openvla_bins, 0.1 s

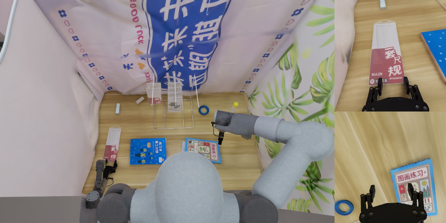R 312 142 1123, 20 44 87, -31 88 -37, 71. L -338 305 1172, 7 -52 85, 100 8 -3, 46. Camera 1211, -1 -39 -92

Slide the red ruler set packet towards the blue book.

128 128 128 128 128 128 255 129 125 129 128 128 129 165
